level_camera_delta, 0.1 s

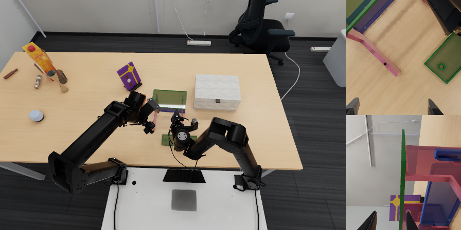R 4 797 488, -7 2 100, 4 100 -2, 25. L -128 767 428, 32 88 35, 62 8 -78, 61. Camera 905, -1 86 51, 100 2 0

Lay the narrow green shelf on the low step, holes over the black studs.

R531492496494496483519 L524518489495519510515
